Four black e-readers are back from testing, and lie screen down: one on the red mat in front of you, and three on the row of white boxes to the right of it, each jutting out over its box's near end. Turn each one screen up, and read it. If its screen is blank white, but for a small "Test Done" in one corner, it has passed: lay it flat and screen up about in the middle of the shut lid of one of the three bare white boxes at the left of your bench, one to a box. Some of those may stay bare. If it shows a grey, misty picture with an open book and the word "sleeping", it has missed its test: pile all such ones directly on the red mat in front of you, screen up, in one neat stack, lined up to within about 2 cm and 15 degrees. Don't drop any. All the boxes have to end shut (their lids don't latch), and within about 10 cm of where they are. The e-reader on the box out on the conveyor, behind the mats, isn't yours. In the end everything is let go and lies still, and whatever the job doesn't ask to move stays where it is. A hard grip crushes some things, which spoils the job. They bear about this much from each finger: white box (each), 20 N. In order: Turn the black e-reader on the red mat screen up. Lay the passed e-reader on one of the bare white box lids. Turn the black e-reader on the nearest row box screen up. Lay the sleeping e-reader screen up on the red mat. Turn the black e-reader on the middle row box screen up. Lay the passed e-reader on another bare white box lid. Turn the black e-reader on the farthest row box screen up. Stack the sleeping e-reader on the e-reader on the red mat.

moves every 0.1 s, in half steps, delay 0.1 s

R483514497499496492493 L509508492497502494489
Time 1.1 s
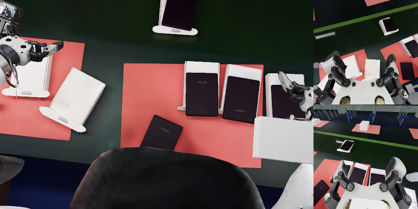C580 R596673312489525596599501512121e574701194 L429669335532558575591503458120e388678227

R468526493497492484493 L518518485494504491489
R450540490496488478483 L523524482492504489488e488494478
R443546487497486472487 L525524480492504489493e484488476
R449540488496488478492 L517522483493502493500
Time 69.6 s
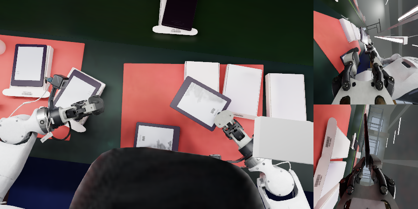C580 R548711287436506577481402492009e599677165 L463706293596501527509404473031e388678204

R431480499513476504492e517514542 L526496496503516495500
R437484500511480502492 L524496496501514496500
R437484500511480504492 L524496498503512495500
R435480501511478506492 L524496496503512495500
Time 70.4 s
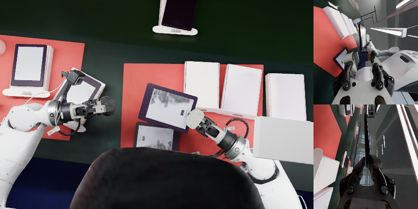C580 R525707286418495557490403476009e600683178 L471705291599496510499404471031e391681213

R470486501507490503492 L512498498
R476488502507492503492 L510498498502504498500
R480490501505494503492 L508498499e494496515
R482492501503496504492e509500519 L506498501502504498500e490492516
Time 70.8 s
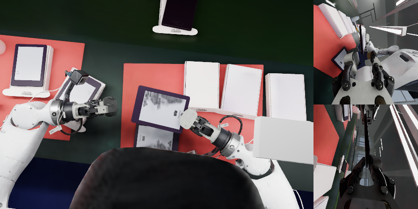C580 R520706286414492551493404473009e599686181 L473704291600495507497405470031e391682214

R486492502502496502492e513496520 L504502499
R488494500502494500492 L504500501
R488492502502496502492 L504500499500502500500
R488492502502496502492 L504500499
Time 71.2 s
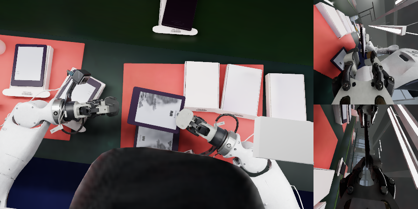C580 R517705286413490548495404472009e600686184 L474704291600494506496405470031e390681216

R490492502 L502500500500502500500
R496492501 Le493496509
R498494500e507496507 Le493496509
R498494502e507496507
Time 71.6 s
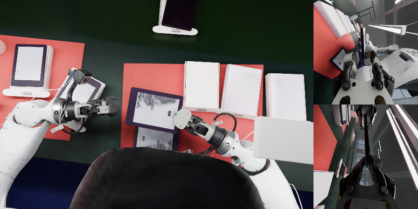C580 R516705286412490547496404471009e600686185 L474704290600494505495405470031e390681217

R498494502
R500494502
R500494502
R500496502
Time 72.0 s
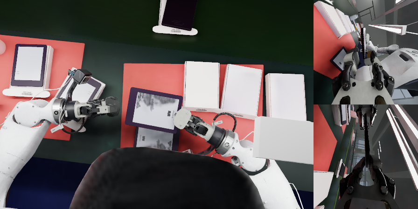C580 R516704286412490547496404471009e601686185 L474704291600494505496405470031e390681217

hold
hold
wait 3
L511500502
L521500503
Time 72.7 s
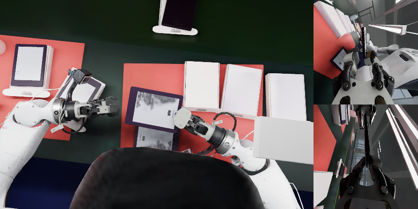C580 R516704286412489547496404471009e601686185 L475704291600494505496405470031e390681217

L533498501
L536494500
L532494499
L518496499
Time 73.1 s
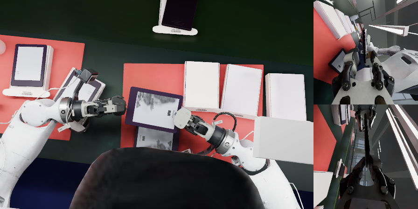C580 R516704286412489547496404471009e601686185 L480704291600494505496405470031e392682218

L516496499
L516496501
L518496499
L516496499
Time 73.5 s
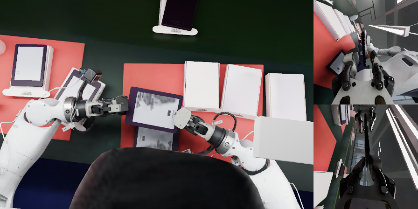C580 R516704286412489547496404471009e601686185 L483704291600494505496405470031e393683218

L516496499
L516496499
L514496498
L510498498502500498469
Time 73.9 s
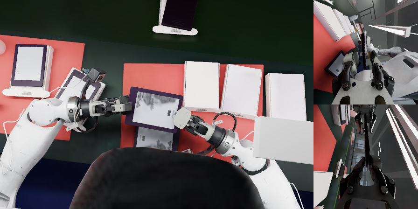C580 R516704286412489547496404471009e601686185 L485704291600494505496405470031e394684219

L504498499502500498469
L502500500500500500481
L502498500500500500492
L502498500500500500492
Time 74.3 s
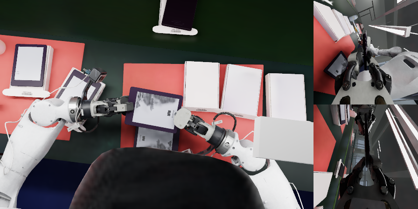C580 R516704286412489547496404471009e601686185 L486704291600494505495405470009e395685219

L502498500500500500492
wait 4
R500502498500500500526
R502502498500500500526
R507502495500500500521
R513502492500500502505
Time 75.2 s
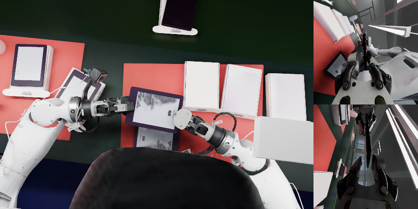C580 R516704286412489547496404471031e601685185 L486703291600494505495405470009e395685219

R537504480 L481504497
R558508470e542456485 L464506494
R547510476e537462490 L465510498
R540504485 L488524480492496513492
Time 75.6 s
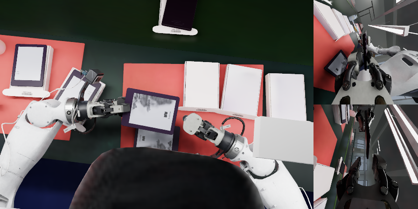C580 R523705282412488547497405470034e606681183 L483704290600493505495405470009e393683217

R543496491 L505538457484494525492
R560496492 L514540441482494525492
R569494490 L519538442484494523492
R548498494 L512522464490498514492
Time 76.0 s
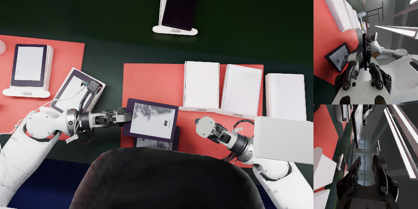C580 R533704280413488547497404471034e611674182 L484711283599509509511403480009e389680210

R541500493 L513522465490496514492
R543496493e508484488 L514530465489494518492
R542498495e504490487 L514526461488496514492
R530496497 L510524476493498509492
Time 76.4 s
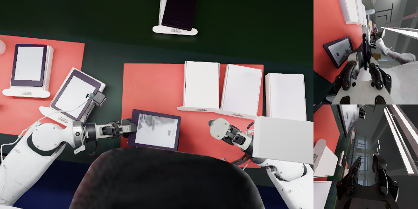C580 R542703278412489547497404471034e615669182 L487717276597521512523403489009e387677205

R522496496 L505526483495498507492
R518498497 L504524487497498505492
R514500498e492506489 L504522489497498505492
R512500498e488512486 L503518493
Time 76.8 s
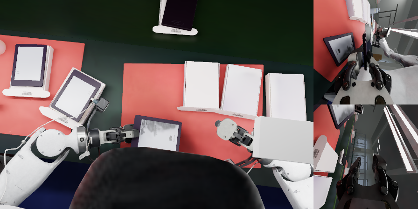C580 R547703278412489547497404471034e615668181 L488721272596526512527404492009e387677203

R510496500 L503516493498500502492
R510496500 L501514496498500502492
R508498499 L501512496498500502492
R508498499e488512490 L501514496499498504492
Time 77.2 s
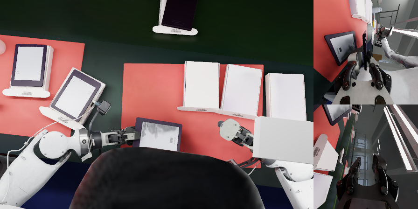C580 R548703278412489547497404471034e614669179 L489724271595528512528404493009e388677202

R508498499e484516487 L501512496
R506498501 L501506496
hold
hold
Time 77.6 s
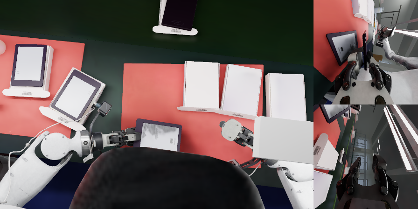C580 R550703277412489547496404471034e612671177 L489726270595529513530405494009e388677202

hold
L498516500
L498530500
L498550502
L498562502
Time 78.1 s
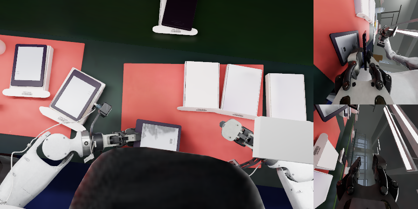C580 R550703277412489547497404471034e612671177 L489730270595529513530405494009e390679202

L498548502
L498526502
L500508502498502502514
L500502500499502506507
